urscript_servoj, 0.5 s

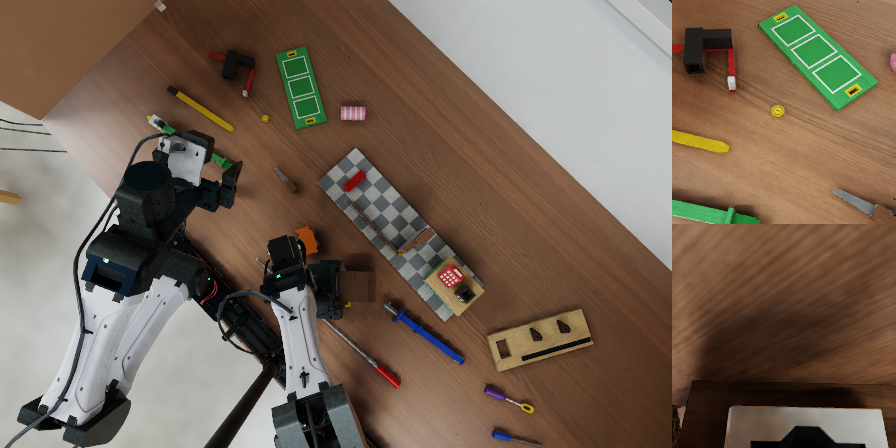R joints 65 121 76 -56 28 -67, 209 18 17, 36 -35 -87, 70 71 0, 76. L joints 25 32 38 -42 0 1, 210 345 222, 73 35 -59, 43 -90 -1, 93. Camera 236 56 911, 7 8 -99, 72 -69 -1
servoj([1.1289, 2.1153, 1.3303, -0.9784, 0.4948, -1.1775]) # right
rq_move(48) # right
servoj([0.4339, 0.5590, 0.6610, -0.7275, 0.0066, 0.0097]) # left
rq_move(0) # left

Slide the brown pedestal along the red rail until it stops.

servoj([1.1772, 2.0628, 1.3997, -1.0728, 0.4725, -1.1163]) # right
rq_move(13) # right
